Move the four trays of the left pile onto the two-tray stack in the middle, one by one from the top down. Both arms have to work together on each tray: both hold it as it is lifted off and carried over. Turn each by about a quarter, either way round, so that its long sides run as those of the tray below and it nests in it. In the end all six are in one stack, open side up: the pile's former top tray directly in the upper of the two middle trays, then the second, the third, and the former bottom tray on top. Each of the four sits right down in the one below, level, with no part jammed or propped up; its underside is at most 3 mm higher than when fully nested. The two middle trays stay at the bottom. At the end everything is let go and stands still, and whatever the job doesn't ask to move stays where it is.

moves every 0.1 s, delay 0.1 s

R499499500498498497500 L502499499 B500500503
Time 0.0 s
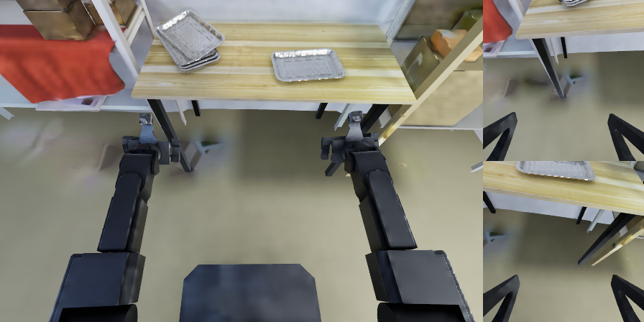C561 R579635345509557582599484500099e585607229 L439635343488557581599515504100e437607226

R498498501497495494500 L507500498499500499500
R497496502497492491500 L511500497498500498500
R500494502496491488500 L513499496498499497500
R503490504496490486500 L517497497498499497500
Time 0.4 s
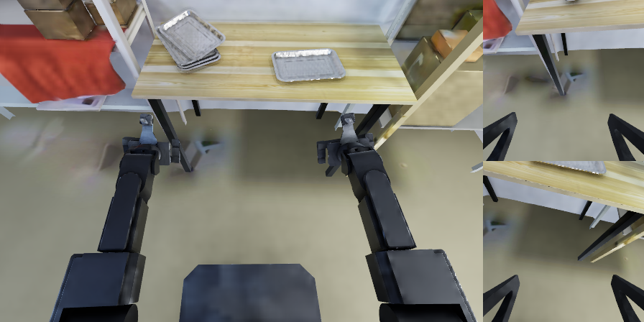C561 R576637344508563578597478508099e587606230 L440636342488560579599514505100e438607227

R500488506496489486500 L519496497499500497500
R499488507496488487494 L519496497499500497494
R499489506496488487494 L519496497498500497494
R501489505496488487495 L520495497499500496495
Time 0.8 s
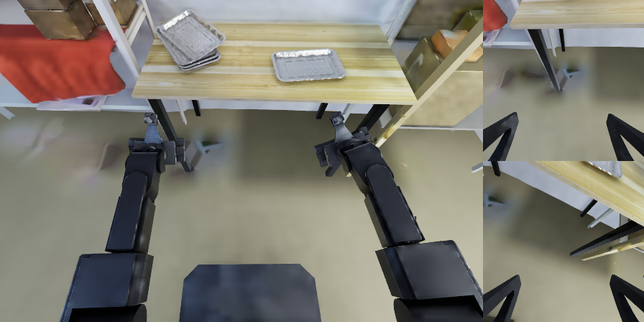C561 R574637343507569572590464526095e593604233 L444635341489563577599510506095e441608227

R500490505495487488500 L519496497499500497500
R500490505496487487500 L518496497498500497500
R501489506497487487500 L518496497498500497500
R500490505496487488500 L518495497499500497500
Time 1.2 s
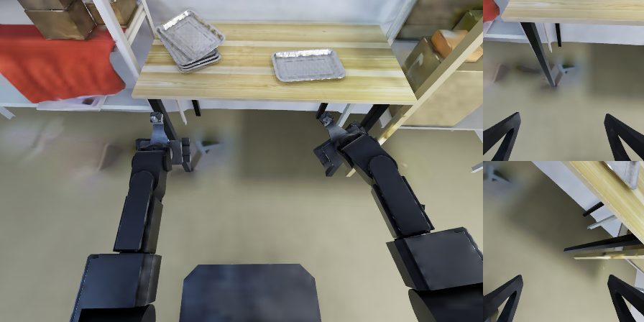C561 R572636343505574567577455545092e599600238 L449635340491566574600506507092e445608227

R501490505496487489500 L519495497499500497500
R501490506496486489494 L519495497499500497494
R501492504496486489494 L518495497499500498494
R501493504496486490495 L518495496498500498495
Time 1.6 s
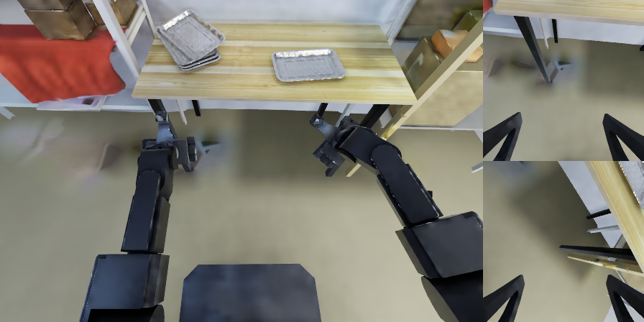C561 R570635343503579561560449562087e604596244 L454635339492569572600502508087e448609227

R502494503495486490500 L518496496498500497500
R502493504495486491500 L518495497499500497500e503500502
R503494505496486491500 L518495497499500497500e501500502
R504496504495487491495 L518495498499501497500
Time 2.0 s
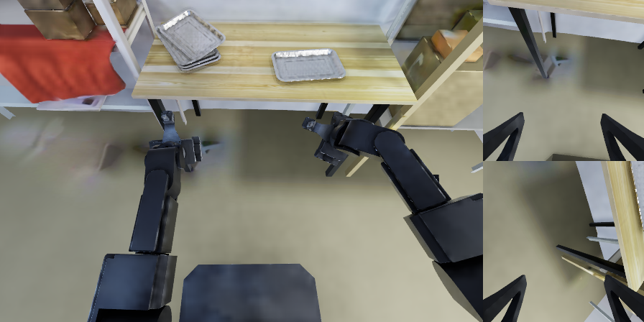C561 R566633343499583556539449577084e608591251 L459634338494572569599499510084e451609227

R505498502495486491495 L515495498499500497500
R504497503496486492500 L517494498499500497494
R506497503495486491500 L520493498499500497494
R505497503495486491500 L519493499499500497495e502499505
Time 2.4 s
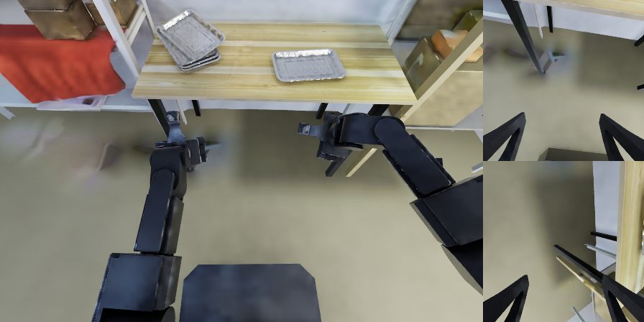C561 R564633343496587549516452586079e611586258 L463635336495574567599496511079e452609228

R505496504496486492500 L517493499499500497500e499499506
R506497503496485492495 L518492500499502497500
R509498503497486492495 L513491501499500498500
R508497504497486492495 L515491501499500497500
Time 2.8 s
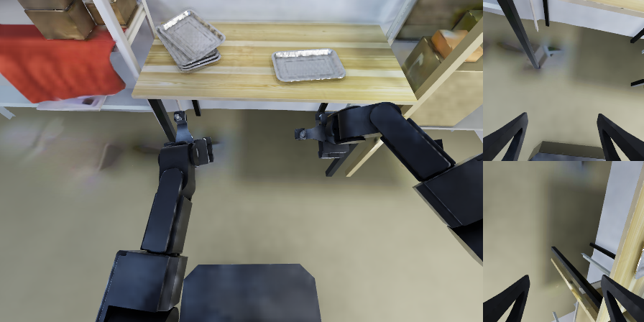C561 R561633342492590542491457590075e612580266 L468634335497577564599493512076e454609229

R508498502496485492500 L519492500500500497500e502499506
R507497504496485493500 L519492500500500497494e500499506
R509496504497486493500 L519492499499502497494
R509497503497486493500 L513492500499500497495
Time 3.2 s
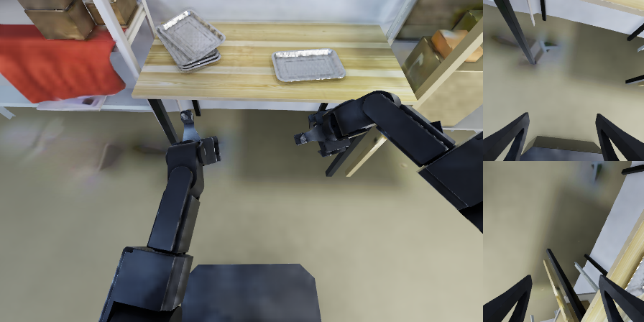C561 R558632342489593535467463587072e613573274 L474634334499579561599490513071e455609231

R509498502497485493500 L514492500500500497500
R509497503497485493494 L518492500499500497500e501499508
R510497502497485494494 L519492499499500497500e499498509
R510497503498485494495 L518491501500502497500
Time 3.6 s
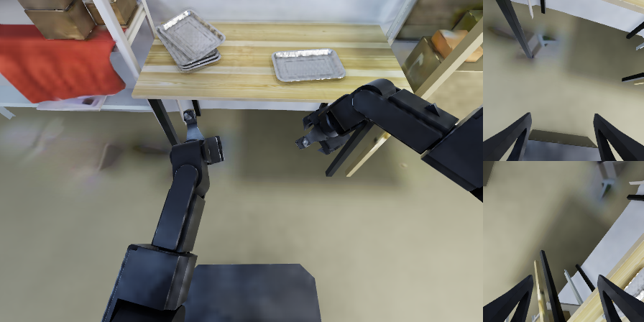C561 R556632342486595528445469578067e613564282 L478633333501581558598487516068e456609232

R511498502498485494500 L512493500499500497500
R509497502498485495500 L513493499499500497495
R509497503498485495500 L516492500499500497495e500498509
R510497503499485495500 L518492500499500497495e499498510
